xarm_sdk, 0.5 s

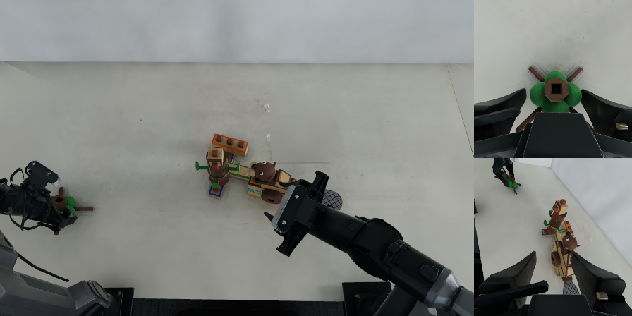R 203 -77 202, 51 55 -66, 84 -47 26, 60. L 228 455 44, 17 -9 -98, -52 -86 -1, 99. Camera 2 2 849, 42 1 -91, 1 -100 0
right.set_servo_cartesian([202.8, -77.2, 202.2, 158.3, -44.8, 76.4])
right.set_gripper_position(513)
left.set_servo_cartesian([228.0, 454.5, 43.5, -179.5, -10.9, -31.1])
left.set_gripper_position(843)

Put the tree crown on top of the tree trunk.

right.set_servo_cartesian([202.9, -77.2, 202.4, 158.3, -44.8, 76.4])
left.set_servo_cartesian([226.6, 450.9, 36.5, -180.6, -10.8, -30.7])
left.set_gripper_position(848)
